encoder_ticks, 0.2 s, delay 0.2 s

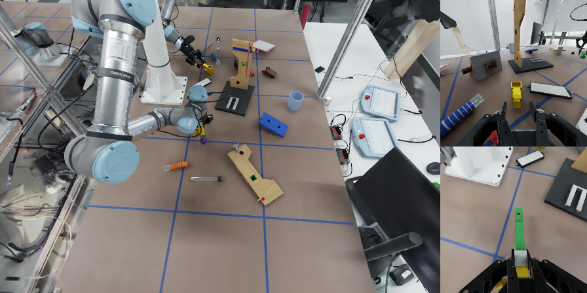R joints 28 -101 115 -50 116 -32, 265 -357 77, -6 25 -97, 96 27 1, 27. L joints 15 -93 -94 -169 -26 -40, 211 220 52, 74 -45 -50, -52 -85 0, 55. Camera 414 -1141 1008, -3 58 -82, 100 6 0
2363,903,3362,1482,3370,1679,27,2216,992,975,122,1753,1596,55

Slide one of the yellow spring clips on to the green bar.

2365,902,3362,1481,3372,1677,0,2195,974,996,117,1732,1599,55
